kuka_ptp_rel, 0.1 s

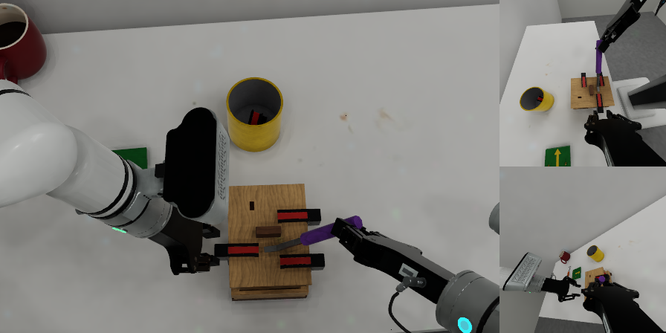R joints -17 92 43 123 7 -24 -116, 280 -87 175, 65 51 -56, 1 -74 -67, 14. L joints -44 -94 -52 -81 -73 68 229, 297 65 109, -4 -37 -93, -100 9 0, 27. Camera 101 35 795, 39 -4 -92, -9 -100 0

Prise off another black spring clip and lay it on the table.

R: PTP_REL {A1 -0.70, A2 1.36, A3 -0.18, A4 0.27, A5 -1.31, A6 -1.30, A7 -0.28}
R: GRIP(0.3)
L: PTP_REL {A1 0.02, A2 -0.65, A3 0.30, A4 0.94, A5 0.31, A6 -0.57, A7 0.46}
L: GRIP(27.7)
